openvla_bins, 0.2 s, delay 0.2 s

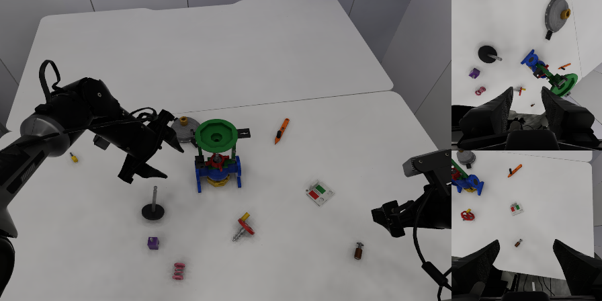R 319 101 567, -15 15 98, 96 -22 18, 99. L -113 20 628, 43 41 81, 52 -84 15, 51. Camera 688, 0 -60 -80

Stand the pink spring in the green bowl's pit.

128 128 128 128 128 128 255 132 144 132 127 136 157 130
